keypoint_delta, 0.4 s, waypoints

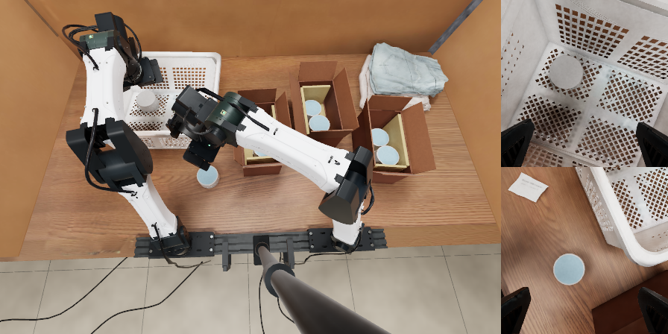R -132 580 268, -39 90 17, 39 -1 92, 90. L -337 599 498, -14 91 39, 95 1 31, 90. Camera 790, 0 94 34, 100 0 0

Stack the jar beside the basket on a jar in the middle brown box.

R479572476506504496521506499 L452561522506503496499504488
